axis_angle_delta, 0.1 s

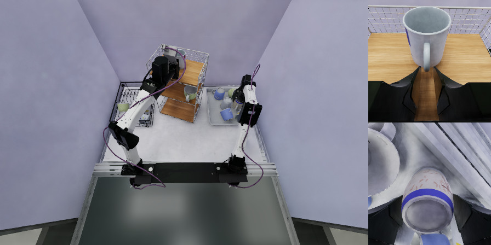R 520 -460 59, 28 -28 -92, -72 -69 -1, 80. L 468 34 449, 92 -37 -11, -37 -93 0, 21. Camera -181 -1 956, 50 0 -87, -1 -100 -1

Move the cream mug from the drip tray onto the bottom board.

right position: -0.4 0.2 1.3; rotation: 0.09 0.99 -0.13 0.8; gripper: 3.9
left position: -1.5 0.6 0.4; rotation: -0.72 -0.40 0.57 1.1; gripper: 2.1
